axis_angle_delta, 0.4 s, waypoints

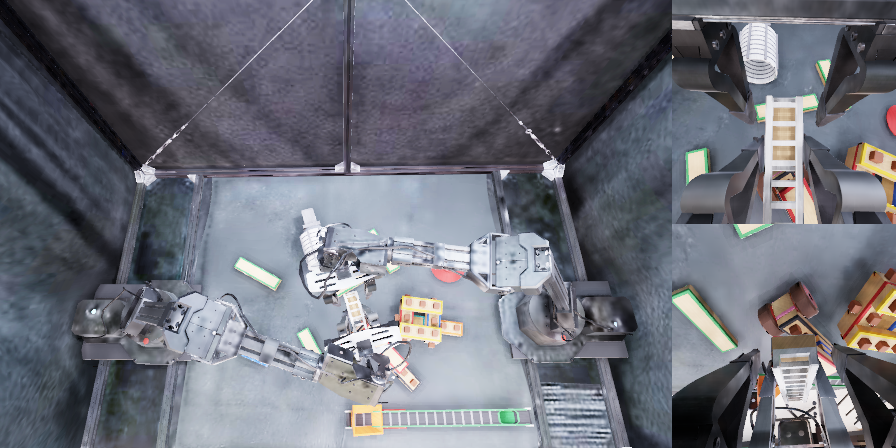R 25 -2 156, -22 -16 -96, 23 -97 11, 55. L -5 -9 149, 71 11 -70, 26 -96 11, 31. Camera -188 18 1056, 40 2 -92, 0 -100 -2

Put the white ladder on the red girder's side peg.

right position: -0.2 0.2 -0.2; rotation: -0.20 0.08 0.98 1.0; gripper: 5.6
left position: 0.1 0.0 0.0; rotation: -0.18 0.38 0.91 0.3; gripper: 0.0
